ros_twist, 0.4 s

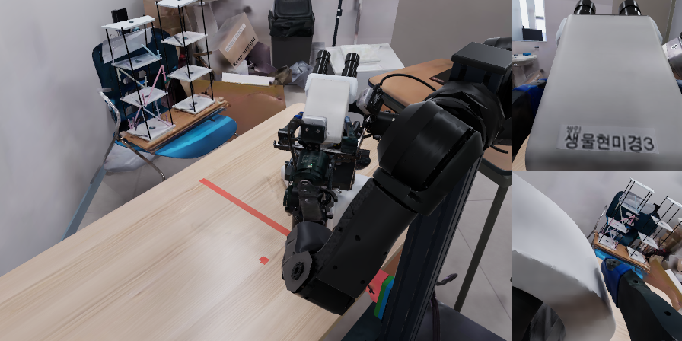R 323 -163 249, 98 20 -7, 21 -88 44, 32. L 274 -52 310, 41 -85 33, -91 -42 5, 83. Camera -135 617 768, 53 -59 -61, -75 -66 0

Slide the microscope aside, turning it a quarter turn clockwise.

right_twist: {linear: {x: 0.011, y: -0.036, z: -0.001}, angular: {x: -0.02, y: 0.01, z: 0.32}}
right_gripper: {position: 0.000}
left_twist: {linear: {x: -0.033, y: -0.049, z: -0.001}, angular: {x: -0.01, y: -0.01, z: 0.34}}
left_gripper: {position: 0.071}
